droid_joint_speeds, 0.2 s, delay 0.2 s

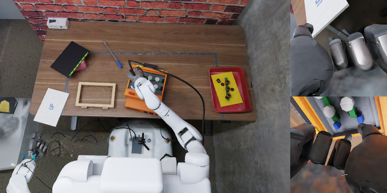R joints -33 -15 -44 -115 -83 -15 67, 518 44 139, 5 0 -100, -98 -18 -5, 19, tips -17 -142 245, -15 -169 245, -3 -137 150, 18 -140 143, 34 -152 127. L joints 110 14 -57 -107 -92 53 25, 204 607 41, 99 -10 -8, -9 -3 -100, 40, tips -48 142 239, -47 190 239, -19 146 142, 0 150 132, 19 159 122. Camera 29 -29 1306, 32 0 -95, 3 -100 1

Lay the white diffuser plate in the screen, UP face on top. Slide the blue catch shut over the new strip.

[-0.06, 0.03, -0.04, 0.17, -0.01, -0.05, -0.14, 0.80, 0.000, 0.000, 0.000, 0.000, 0.000, 0.000, 0.000, 0.000, 0.000, 0.000, 0.000, 0.000, 0.000, 0.000, 0.000, -0.31, 0.00, 0.23, 0.10, 0.07, -0.15, 0.24, 0.58, 0.000, 0.000, 0.000, 0.000, 0.000, 0.000, 0.000, 0.000, 0.000, 0.000, 0.000, 0.000, 0.000, 0.000, 0.000]
